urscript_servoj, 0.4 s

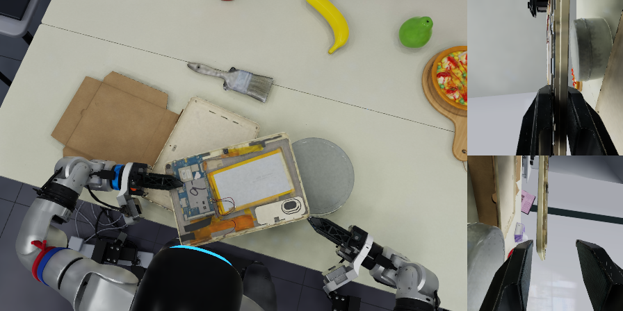R joints -6 -73 9 6 -73 -63 -60, 209 -154 142, 29 96 0, -15 5 99, 36. L joints -20 67 -17 11 80 -68 59, 216 109 124, 13 -99 5, 14 -3 -99, 9. Camera 78 -35 924, 26 7 -96, 25 -97 0
servoj([-0.1071, -1.2771, 0.1614, 0.1011, -1.2768, -1.0962, -1.0462]) # right
rq_move(143) # right
servoj([-0.3558, 1.1612, -0.2968, 0.1872, 1.4027, -1.1903, 1.0382]) # left
rq_move(227) # left

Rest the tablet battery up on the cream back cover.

servoj([0.2827, -1.3087, -0.1010, -0.0014, -0.8713, -0.8520, -0.7295]) # right
servoj([0.2490, 1.2079, 0.0261, -0.2196, 0.9291, -0.7862, 0.5575]) # left
rq_move(255) # left
